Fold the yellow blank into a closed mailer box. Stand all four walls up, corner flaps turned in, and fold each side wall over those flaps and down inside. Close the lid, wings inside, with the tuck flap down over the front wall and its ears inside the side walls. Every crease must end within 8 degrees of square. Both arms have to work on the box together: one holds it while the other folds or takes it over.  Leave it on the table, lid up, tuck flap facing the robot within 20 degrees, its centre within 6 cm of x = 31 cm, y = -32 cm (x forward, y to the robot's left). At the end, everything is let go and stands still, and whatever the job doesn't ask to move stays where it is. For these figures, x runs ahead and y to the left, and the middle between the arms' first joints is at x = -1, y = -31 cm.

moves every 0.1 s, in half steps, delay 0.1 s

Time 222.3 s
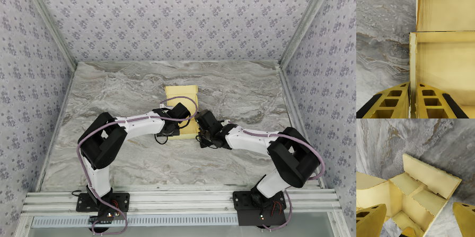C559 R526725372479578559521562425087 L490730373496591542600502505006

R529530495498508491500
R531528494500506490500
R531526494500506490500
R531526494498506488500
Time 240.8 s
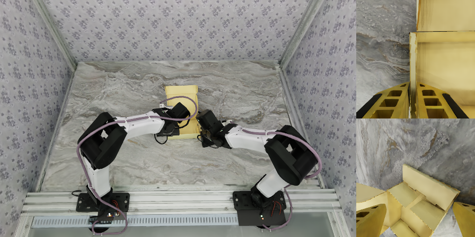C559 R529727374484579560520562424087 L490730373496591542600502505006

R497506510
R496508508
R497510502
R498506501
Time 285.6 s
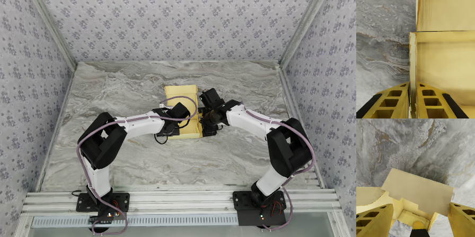C559 R528720375476592532515536408068 L490730373496591542600502506006

R500504503
R498500504
R498500504
R497498502
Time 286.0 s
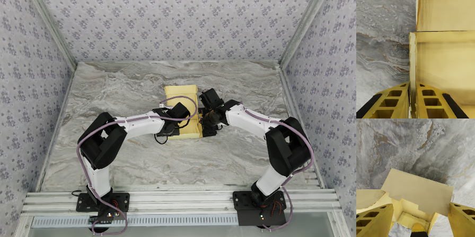C559 R528721375476592532515535408068 L490730373496591542600502506006

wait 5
R498498501
R499498498501500502506
R499498496501498502506
R499498493501498502507
R500500487
R499498480
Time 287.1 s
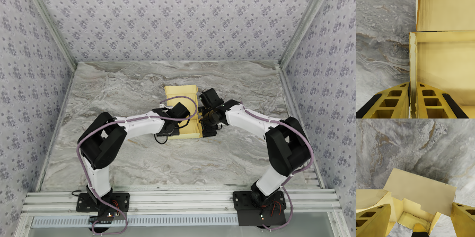C559 R528721376476592532515536408075 L490730373496591542600502505006

R500494474
R504480473
R510464471
R513464472501486494500
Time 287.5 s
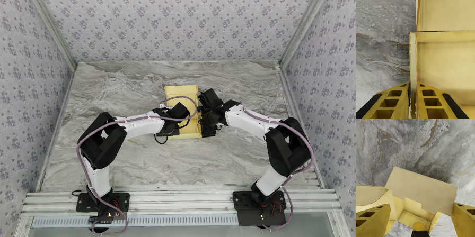C559 R527719375476591534515538409076 L490730373496591542600502505006

R514468473503472485500
R516478475505460478500
R517482476507452474500
R519484479509448473500
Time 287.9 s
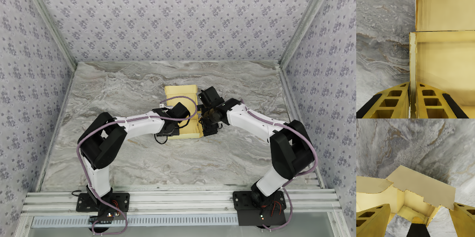C559 R528716375477591535529541413076 L489730373496591542600502505006

R519482482510446474500
R518484488512444473500
R517488489512444473500
R518496488510444471500
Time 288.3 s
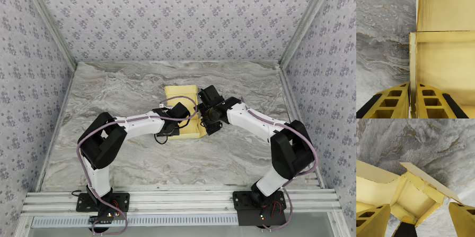C559 R528714376479590537553542427076 L489730373496591542600502506006

R518502488509444473500
R518506488509444473500
R515508490509444473500
R513512490509444473500
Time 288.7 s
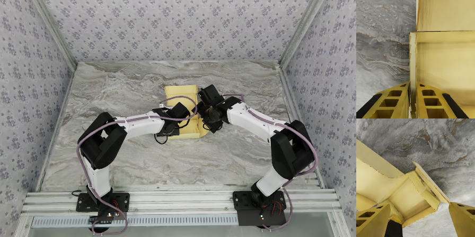C559 R529714377480590538572540443076 L489730373496591542600502506006

R511514491510444471500
R509518493510444471500
R509524493510446471500
R511528491509446473496
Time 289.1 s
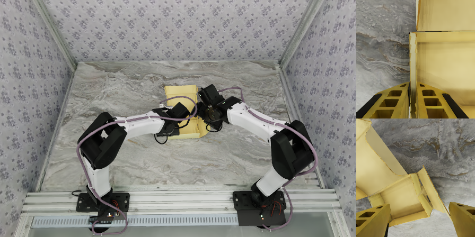C559 R529714378481590540587534465076 L489730373496591542600502506006

R511534488508444471500
R512542483505446471500
R514548479505448471500
R514548476500460477500
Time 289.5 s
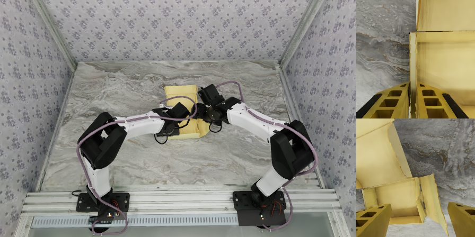C559 R529713380481588544596526490073 L489730373496591542600502506006

R513548477498474484500
R511540478494484489500
R510538477491490492500
R511536476489492493500
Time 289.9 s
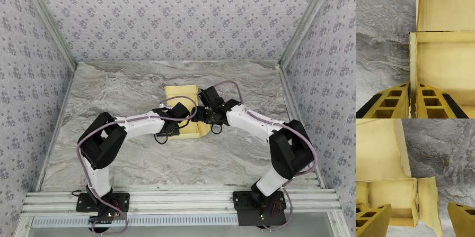C559 R529716380482588545598520501073 L489730373496591542600502506006

R511534476491494495500
R511532476491494495500
R511532476491494495500
R510528477491496495500
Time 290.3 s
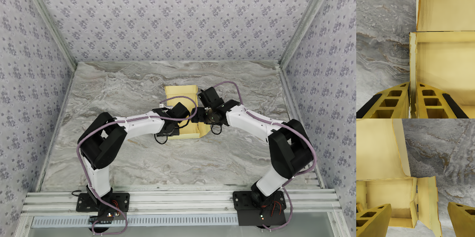C559 R530717380482588544598519502073 L489730373496591542600502506006

R505518483493496498500
R501510489
R499506493
R498504494
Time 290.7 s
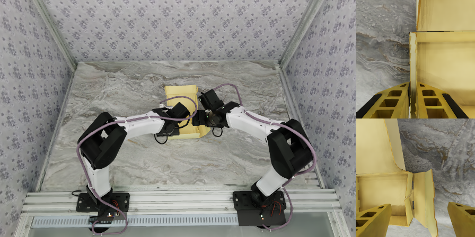C559 R531719378483589542599517503073 L489730373496591542600502506006

R498502494
R499502496
R500502497
hold
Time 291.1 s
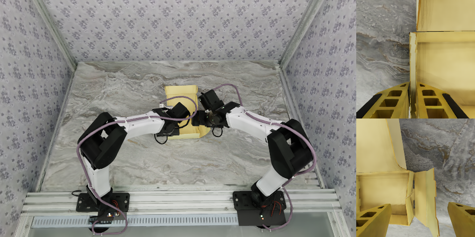C559 R530720378482589541598518504073 L489730373496591542600502506006

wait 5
R498514494496500501500
R495526491491498502500
R493536488488498504500
R490538487487498506500
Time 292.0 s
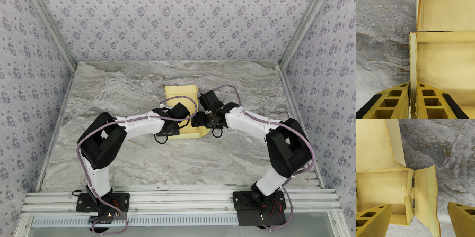C559 R530722376483591538598517504073 L489730373496591542600502506006

R488536492491498507500
R486532498493498508500
R487530503495500507500
R486522508498500507500
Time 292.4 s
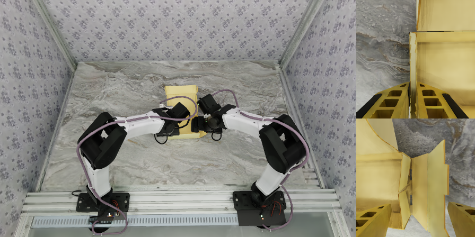C559 R530729373482594530598517504073 L489730373496591542600502506006

R489516509499500506500
R490508510502500506500
R492502506505502506500
R494498502505502506500
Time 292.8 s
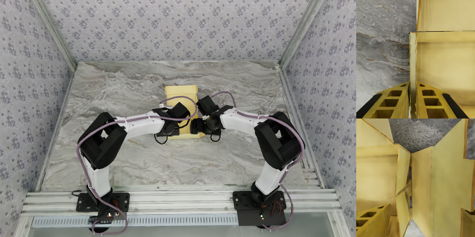C559 R529733372482595527598518505073 L489730373496591542600502506006

R494494499505502506500
R495490497504502505500
R495490494504502505500
R498490488
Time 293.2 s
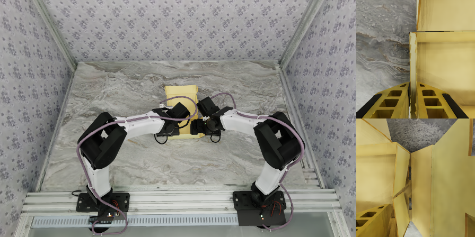C559 R529734372481594528598519504073 L490730373496591542600502506006

R500488490
R500488490
R500488490
R500488490
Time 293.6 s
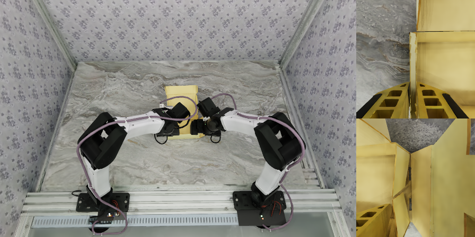C559 R529734372480594529598520504073 L490730373496591542600502505006

R500488490
R500488490
R498488491
R495490494
R495492497
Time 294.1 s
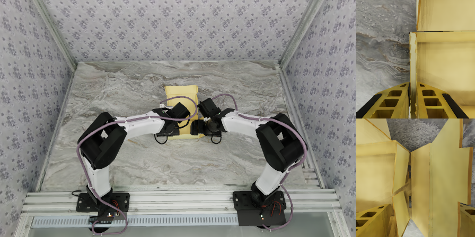C559 R529733371479593529598520504073 L490730373496591542600502505006

R499496498
R501496502
hold
hold
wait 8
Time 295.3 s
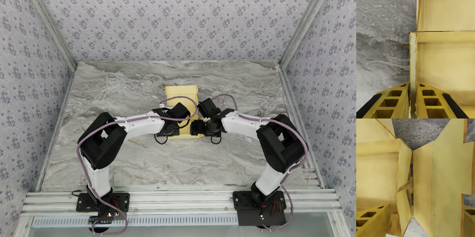C559 R529732371479593529598520504073 L490730373496591542600502505006

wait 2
R499498498
R499498496
R499498493
R500502487
R500504490
R500506490
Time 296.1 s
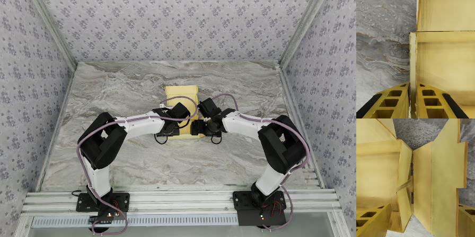C559 R529732371479593530598521504073 L490730373496591542600502505006

R498506491
R498506491
R498506491
R498506491
R498506494
R498506494
